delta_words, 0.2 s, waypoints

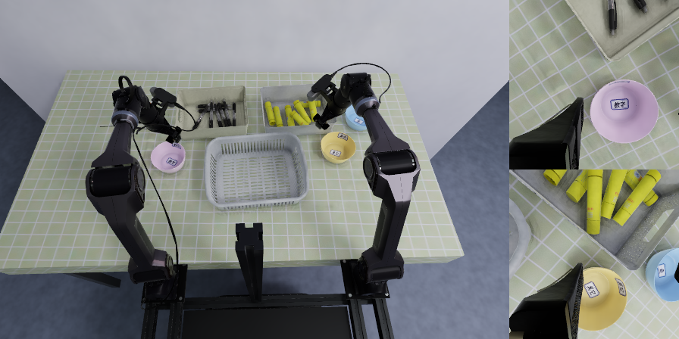R 236 758 626, -4 95 32, 72 -19 67, 99. L -302 752 562, 6 96 27, 83 10 -54, 99. Camera 894, -2 87 48, 100 2 0

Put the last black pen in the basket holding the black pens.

R right 0 tipaway 0 open 1 L left 13 up 4 near 12 cw 2 tipleft 3 open 1
